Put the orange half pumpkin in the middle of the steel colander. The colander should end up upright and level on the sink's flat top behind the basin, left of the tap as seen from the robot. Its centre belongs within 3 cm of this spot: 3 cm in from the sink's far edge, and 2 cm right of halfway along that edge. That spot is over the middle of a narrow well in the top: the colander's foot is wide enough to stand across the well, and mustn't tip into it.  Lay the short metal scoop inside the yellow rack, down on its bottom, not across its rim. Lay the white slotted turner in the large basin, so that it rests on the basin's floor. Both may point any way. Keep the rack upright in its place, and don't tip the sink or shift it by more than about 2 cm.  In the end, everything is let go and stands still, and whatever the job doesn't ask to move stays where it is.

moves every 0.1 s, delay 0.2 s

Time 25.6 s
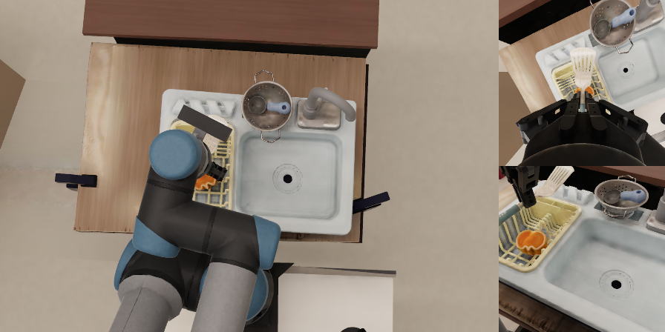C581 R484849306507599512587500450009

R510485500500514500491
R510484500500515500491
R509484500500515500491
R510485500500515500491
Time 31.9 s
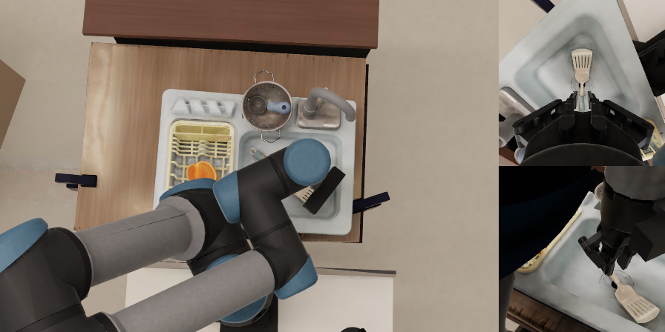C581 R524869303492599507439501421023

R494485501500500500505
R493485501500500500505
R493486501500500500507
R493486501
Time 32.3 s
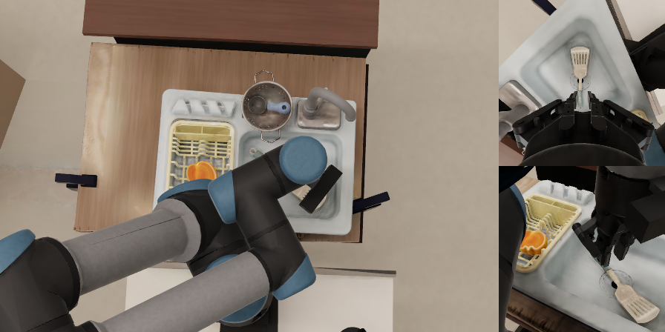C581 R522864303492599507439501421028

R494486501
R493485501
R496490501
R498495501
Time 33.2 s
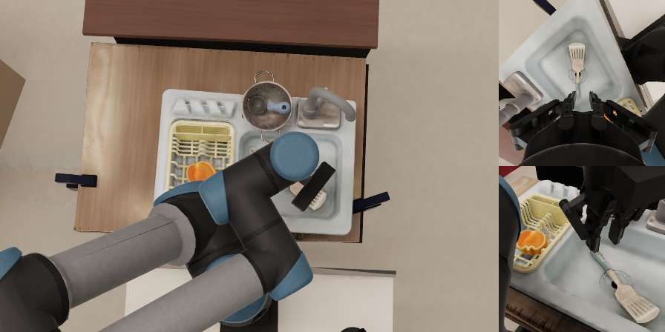C581 R518858304492599507439501421030

R510479523492482490500
R510477535492479487500
R507477547492477485500
R501480555493478484500
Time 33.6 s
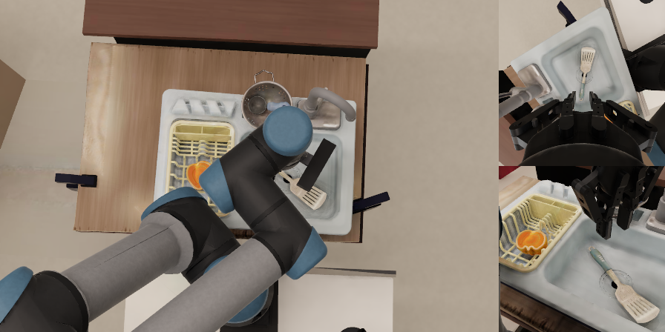C581 R521851311503600498456500410030

R495484556495480485500
R491489549498485488500
R492494533499490492500
R495497516500495497500
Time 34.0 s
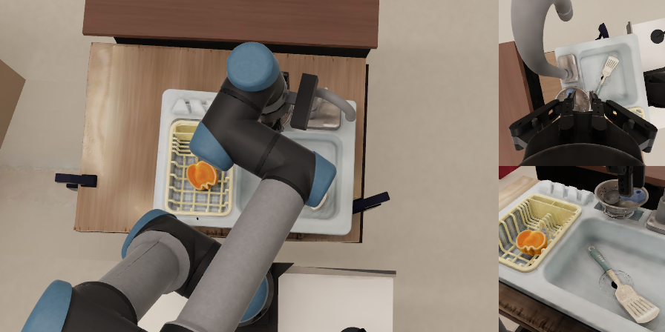C581 R520845330523597495480499402030

R499499504
hold
hold
hold
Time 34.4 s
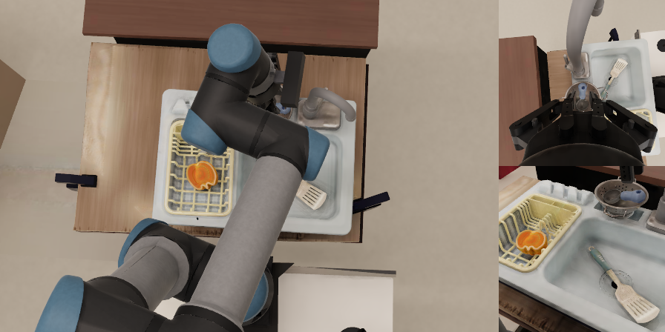C581 R519845334526597496484500401030

R501505500
R501511500
R501515500
R501516500
R500516499
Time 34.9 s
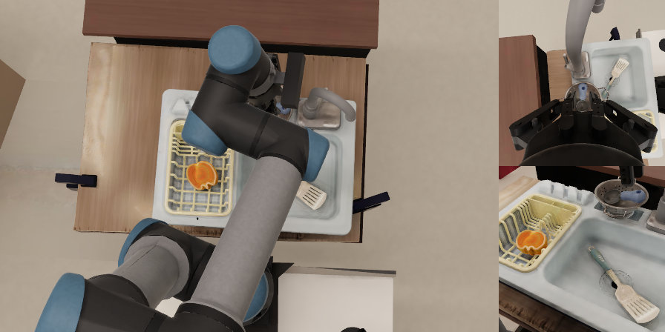C581 R519847334526597496484500401030

R500517499500501500500
R500514499
R500513499
R500509499
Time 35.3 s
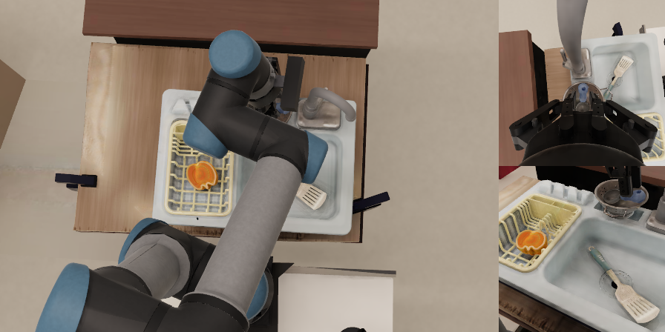C581 R519853334526596496484501401030

R500507499
R500503499
R500502499
R500500499499500500470
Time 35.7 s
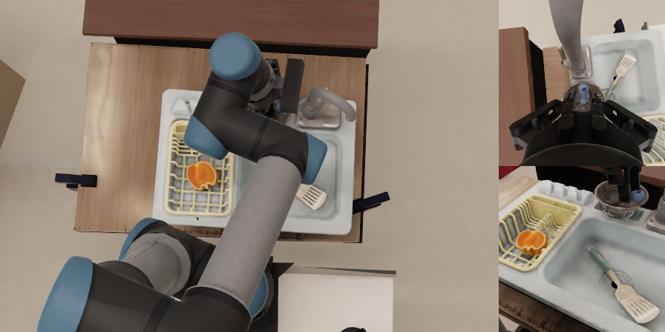C581 R519855334526596496484501401030

R500499499499500500470
R500499499500500500472
R500499499500500500480
R500498500500500500480
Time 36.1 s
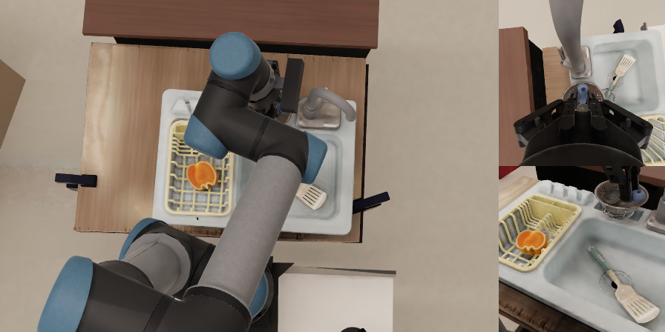C581 R519854334526596496484500401020

R500497500500500500480
R500494500
R500492500
R500489500
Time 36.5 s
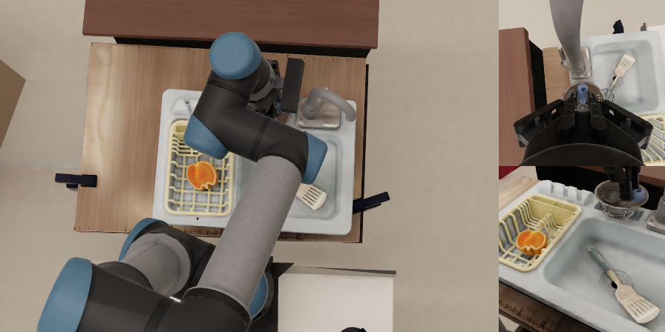C581 R519854334526596496484500401020

R500487500
R500485500
R500485500
R500485500
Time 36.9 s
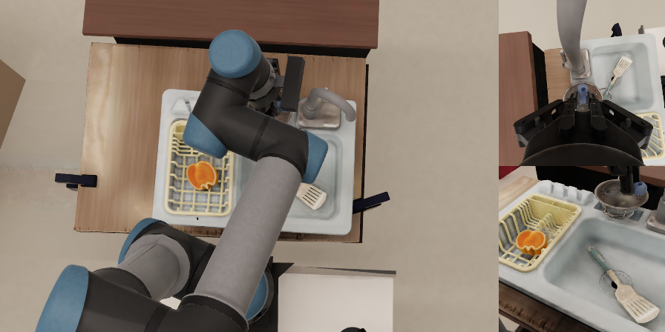C581 R519849334526596496484500401020

R500485500
R500485500
R500485500
R500490500
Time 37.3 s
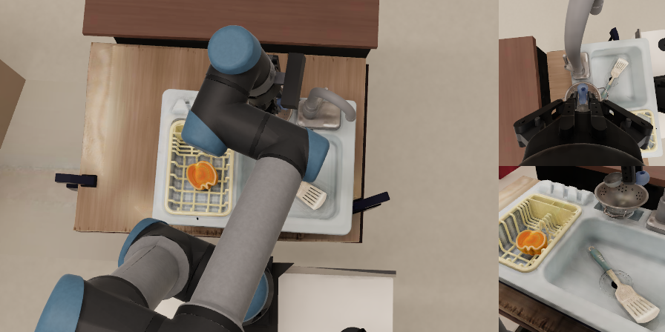C581 R519844334526596496484500401020

R500495501
hold
hold
hold
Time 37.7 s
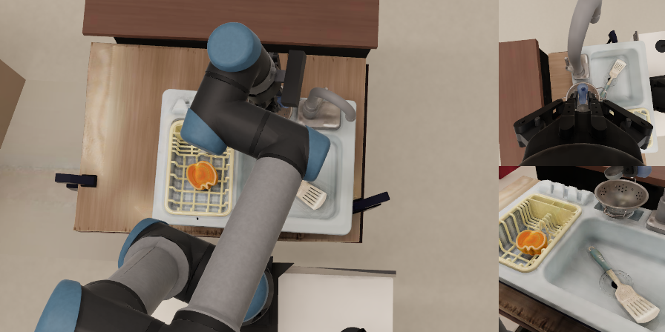C581 R519842334526596496484500401020

hold
R486505490498500501490
R452518464494499502490
R418533428489497503490
R408542400486496501490
R426540396486496499490
R456529422490497498490
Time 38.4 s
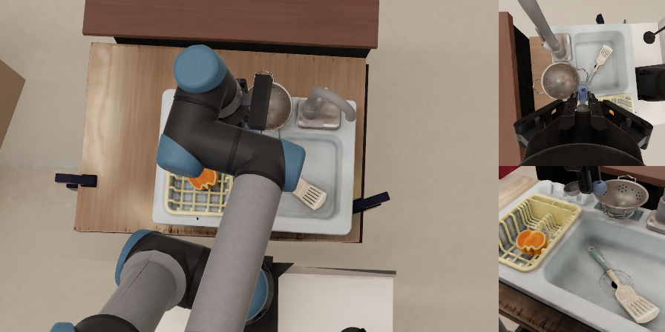C581 R496851312524596486487488402020

R482514462495499499490
R497505489
R500501499
hold
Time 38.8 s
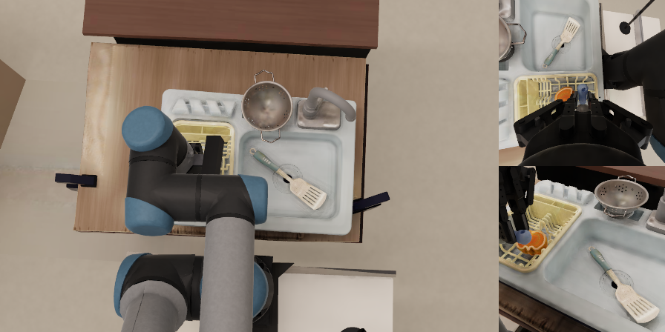C581 R485858293526594478488480403020

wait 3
R500508498
R500521495
R501526494
R501517496
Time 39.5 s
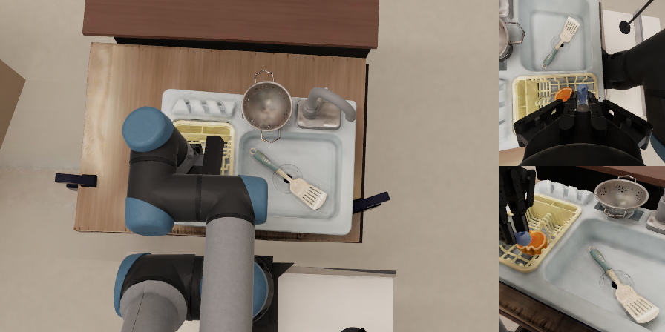C581 R485860293526594478488480403020

R500505499
hold
hold
hold
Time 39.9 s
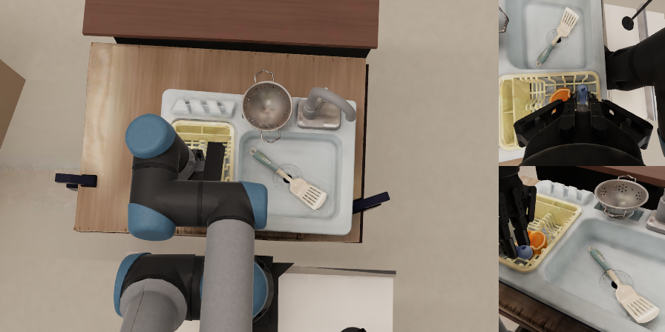C581 R485866291526594478488480403020

hold
R500500500500500500514
R500499500500500500506
R500499500500500500506
hold
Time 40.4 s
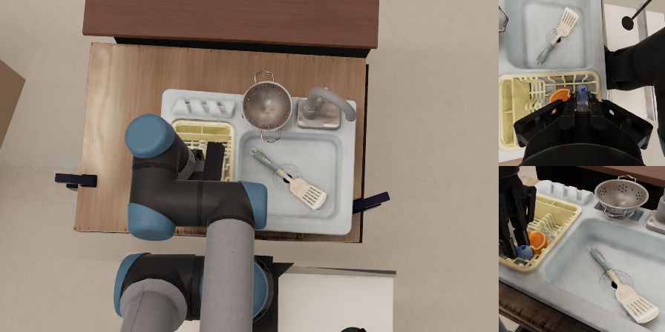C581 R485866291526594477488480403026

R501498501
R501497501
R501493502500500500507
R500489502500500500507
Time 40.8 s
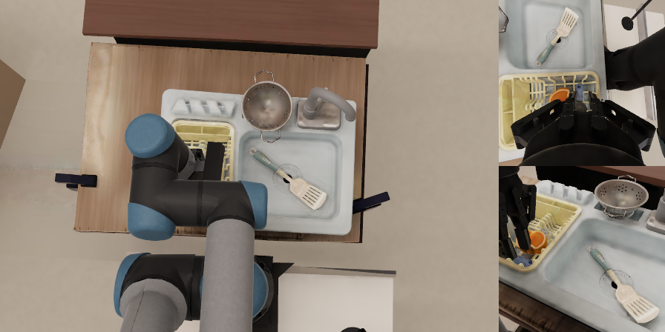C581 R485865291526594477488480403026

R500486503500500500536
R500486503500500500530
R500491502501500500529
R500495501501500500517
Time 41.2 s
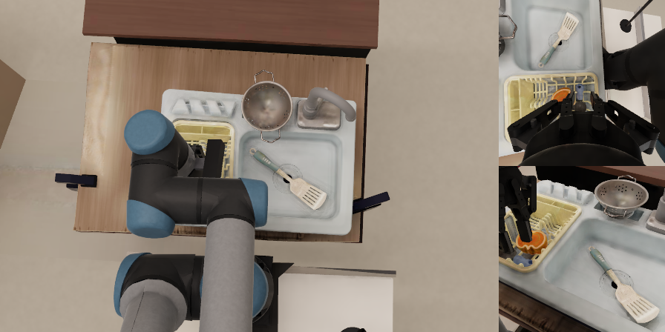C581 R485861292526594477488479403046

R500499500500500500506
hold
hold
hold
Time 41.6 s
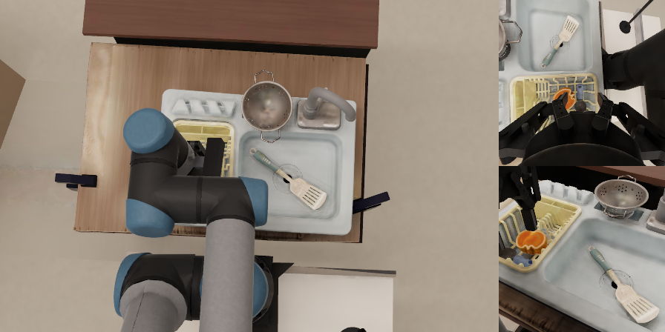C581 R485860292526594477488480403063

hold
R499501502502506501500
R497503506507520503500
R495505513513537507500
R494506520517549510500
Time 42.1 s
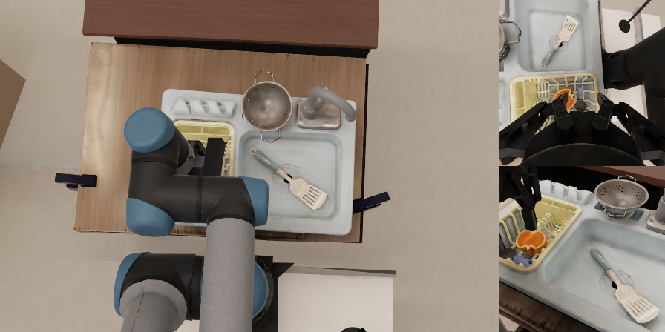C581 R485860293522595478481482403063

R496505525518553511500
R498503525515547510500
R500501518510532507500
R500501508505515504500
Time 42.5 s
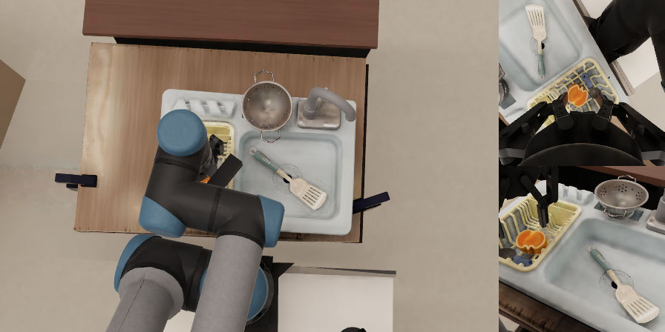C581 R483862301500600493428495431063

R500501501501504501500
hold
hold
hold
